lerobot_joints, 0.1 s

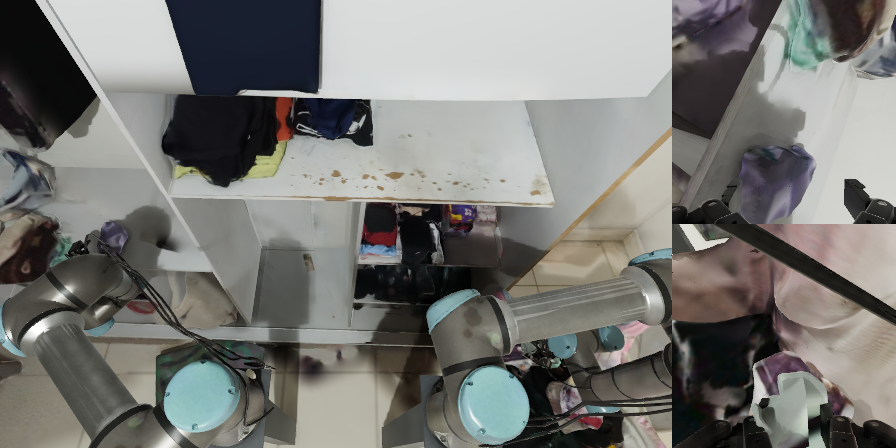R joints 11 -9 100 -165 -81 -330, 255 -644 -543, 11 29 -95, 94 -35 0, 44. L joints 141 7 61 -210 -120 96, 513 885 -414, 82 22 -53, 42 39 82, 88. Camera -87 20 842, 51 1 -86, 3 -100 0
{"right_j1.pos": 11.0, "right_j2.pos": -9.2, "right_j3.pos": 100.1, "right_j4.pos": -165.0, "right_j5.pos": -80.7, "right_j6.pos": -329.7, "right_grip.pos": 50, "left_j1.pos": 140.7, "left_j2.pos": 6.7, "left_j3.pos": 61.0, "left_j4.pos": -210.0, "left_j5.pos": -119.5, "left_j6.pos": 95.6, "left_grip.pos": 100}

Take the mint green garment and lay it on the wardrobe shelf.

{"right_j1.pos": 10.9, "right_j2.pos": -9.7, "right_j3.pos": 100.3, "right_j4.pos": -164.9, "right_j5.pos": -80.8, "right_j6.pos": -329.8, "right_grip.pos": 4, "left_j1.pos": 140.8, "left_j2.pos": 6.5, "left_j3.pos": 61.6, "left_j4.pos": -210.4, "left_j5.pos": -119.7, "left_j6.pos": 95.8, "left_grip.pos": 100}
